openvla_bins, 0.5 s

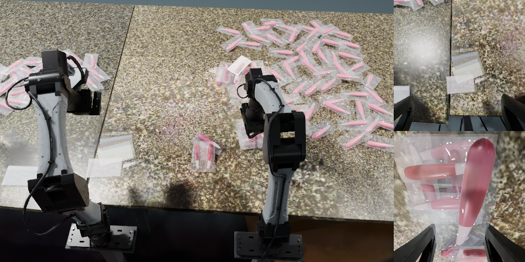R 186 -8 1249, -4 53 85, 13 84 -52, 55. L -335 -68 1029, 1 15 99, 100 2 -1, 98. Camera 1102, 0 -58 -81

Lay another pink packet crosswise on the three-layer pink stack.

128 133 134 128 129 128 128 128 128 128 128 128 128 255
